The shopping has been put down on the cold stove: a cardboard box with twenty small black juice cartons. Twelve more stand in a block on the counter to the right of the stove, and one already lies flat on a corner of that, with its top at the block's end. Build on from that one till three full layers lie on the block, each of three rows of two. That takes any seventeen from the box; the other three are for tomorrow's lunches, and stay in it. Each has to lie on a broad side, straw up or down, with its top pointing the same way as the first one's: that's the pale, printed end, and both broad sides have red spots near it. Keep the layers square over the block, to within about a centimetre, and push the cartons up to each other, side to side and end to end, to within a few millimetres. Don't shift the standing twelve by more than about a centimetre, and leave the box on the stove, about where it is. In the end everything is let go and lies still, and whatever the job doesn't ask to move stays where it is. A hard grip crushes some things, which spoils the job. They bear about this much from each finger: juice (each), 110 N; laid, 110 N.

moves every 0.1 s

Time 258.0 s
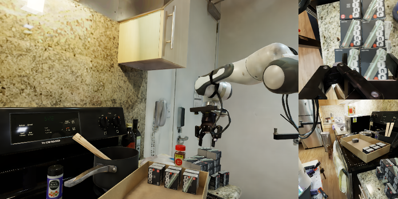C501 R571554473486592464430517570065e610474382

R471454482517496485500
R458458465522494480500
R450465453527492477500
R447475442528490478500
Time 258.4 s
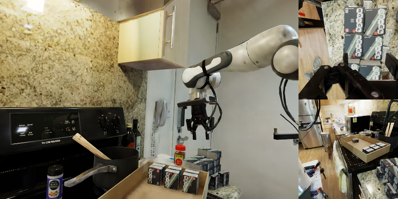C501 R561545463511598481428521567064e606466369

R446483436529488480500
R448491434528487483500
R449496434527487486500
R450502435526486490493
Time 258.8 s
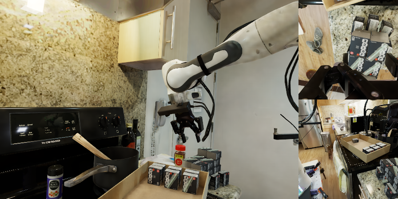C501 R546544441535593508424523561063e606459353

R450505436526486492493
R450509437526485495500
R449512438526485497500
R449517440526484500500
